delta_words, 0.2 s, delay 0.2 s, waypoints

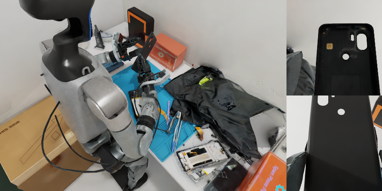R -1 485 544, -16 -45 88, 27 84 48, 75. L -9 460 601, 92 -35 16, -24 -85 -48, 82. Camera 661, 0 80 60, 100 0 0

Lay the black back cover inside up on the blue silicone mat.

R left 3 up 3 away 2 tipleft 1 close 7 L right 2 up 3 near 4 tipaway 1 cw 1 tipright 1 open 1
